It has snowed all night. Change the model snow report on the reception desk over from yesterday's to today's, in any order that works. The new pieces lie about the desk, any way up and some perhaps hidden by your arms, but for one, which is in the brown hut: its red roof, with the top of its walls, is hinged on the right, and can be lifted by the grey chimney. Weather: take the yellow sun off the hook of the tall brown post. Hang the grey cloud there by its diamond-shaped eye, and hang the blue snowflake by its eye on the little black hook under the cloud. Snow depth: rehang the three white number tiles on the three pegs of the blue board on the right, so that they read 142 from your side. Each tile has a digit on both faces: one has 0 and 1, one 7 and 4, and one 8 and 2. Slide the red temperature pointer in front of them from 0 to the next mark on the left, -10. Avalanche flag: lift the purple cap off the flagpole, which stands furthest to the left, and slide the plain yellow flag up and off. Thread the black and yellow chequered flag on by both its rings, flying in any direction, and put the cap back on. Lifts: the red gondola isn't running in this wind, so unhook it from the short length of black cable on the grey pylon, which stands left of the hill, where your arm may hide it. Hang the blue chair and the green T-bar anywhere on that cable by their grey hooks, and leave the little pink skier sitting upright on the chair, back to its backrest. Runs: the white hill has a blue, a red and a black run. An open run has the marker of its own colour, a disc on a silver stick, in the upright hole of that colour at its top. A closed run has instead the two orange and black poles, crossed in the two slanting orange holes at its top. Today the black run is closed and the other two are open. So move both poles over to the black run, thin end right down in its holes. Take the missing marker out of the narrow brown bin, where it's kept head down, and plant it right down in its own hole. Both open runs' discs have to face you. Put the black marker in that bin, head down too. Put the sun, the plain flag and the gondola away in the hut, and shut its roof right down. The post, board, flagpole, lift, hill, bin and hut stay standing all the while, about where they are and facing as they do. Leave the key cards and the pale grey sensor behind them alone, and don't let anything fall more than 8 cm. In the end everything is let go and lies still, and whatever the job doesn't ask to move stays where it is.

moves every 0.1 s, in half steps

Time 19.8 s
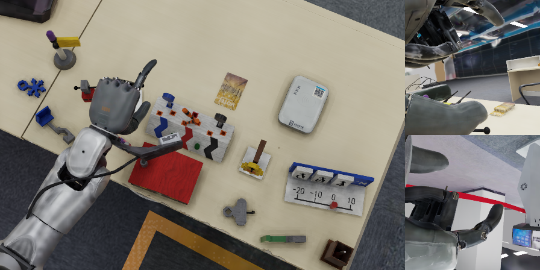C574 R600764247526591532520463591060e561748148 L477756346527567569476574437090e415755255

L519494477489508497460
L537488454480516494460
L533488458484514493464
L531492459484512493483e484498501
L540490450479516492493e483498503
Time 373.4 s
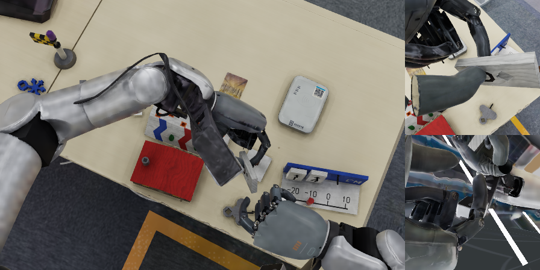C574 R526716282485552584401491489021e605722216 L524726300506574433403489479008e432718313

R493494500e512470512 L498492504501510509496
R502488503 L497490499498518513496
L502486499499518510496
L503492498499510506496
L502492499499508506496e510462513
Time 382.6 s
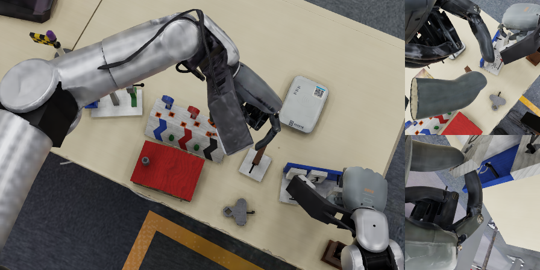C574 R578782300498600491495509599003e586745204 L524715306481572433403475500018e443696318

R496506509e482508509
R497506511e479508508
R491508505
R494504501
hold
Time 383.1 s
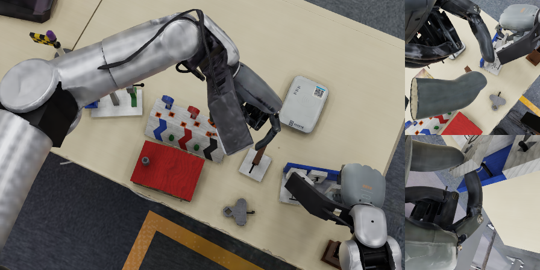C574 R577783301498599490494510599003e584746206 L524715306481572433403475500019e443696318

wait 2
R498498501
R497496499500502500500
R499498506491502501500
R499500510483500503500
R501496516483500503500
R503494517483502503500
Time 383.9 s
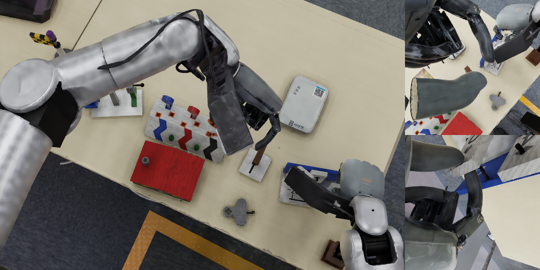C574 R577784302496598478495521598003e583745210 L524715306481572433403475500019e443696318

R502496518488500503500
R503496520494500501500e485492528
R500498512e486500516
R495500510503500501500
R499502510506500499500
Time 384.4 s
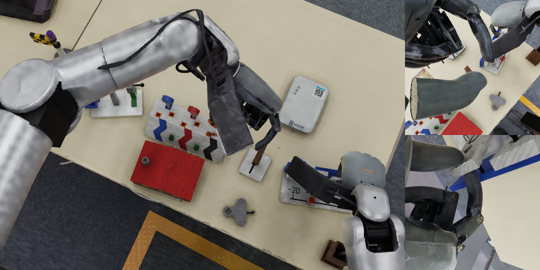C574 R578784305495597475496524597003e581744215 L524715306481572433403475500019e443696318

R501502509508500498500
R500502507513500499500
R499502503518498498500
R499504498517498497500
R502504499517500497500
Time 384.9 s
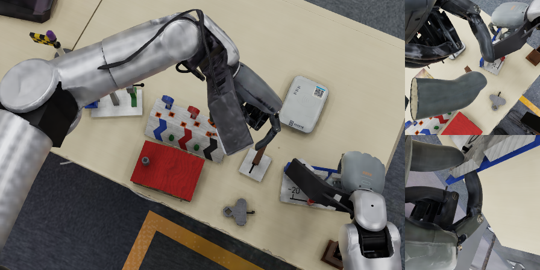C574 R578783307497599489496511599003e580745212 L524715306481572433403475500019e443696318

R500506500517500497500
R501510497517500497500
R500510496511500498500
R500508496
R501504497
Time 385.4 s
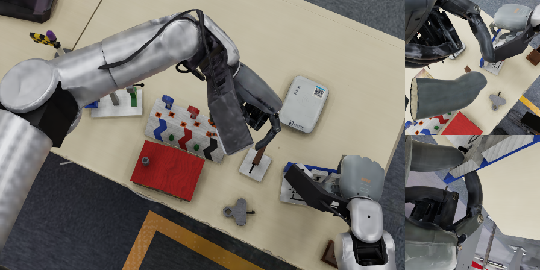C574 R578784307499600500496500600003e580747210 L524715306481572433403475500019e443696318

R501504497
R499504498
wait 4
R499502498498500501514
R499502498498500501512
R500502500500500500507
R500500500
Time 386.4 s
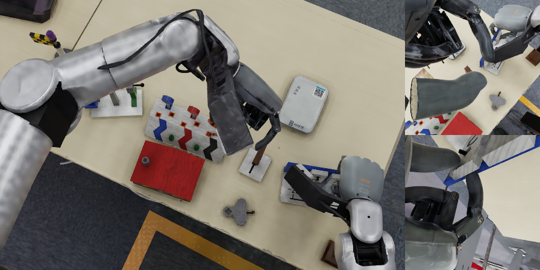C574 R578785307499600499496501600009e580747209 L524715306481572433403475500019e443696318

hold
hold
R499496498500500500508
R499496494500500500508
R500482496500500500505
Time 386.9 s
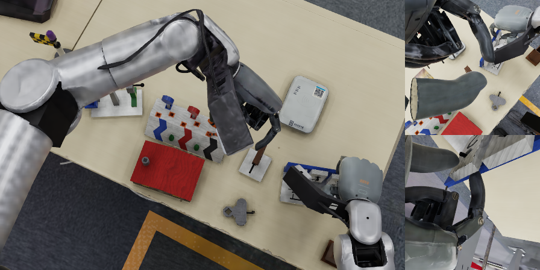C574 R577784306499600498495502600015e580747209 L524715306481572433403475500019e443696318

R502468499
R504458502
R504456502
R504472502
R504488502
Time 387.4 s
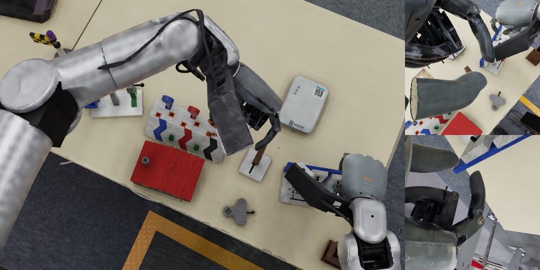C574 R577777306499600498495502600015e582747208 L524715306481572433403475500019e443696318

R503496501
R503496501
R503496501
R503496501
R503496501
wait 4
L501528490511500498517
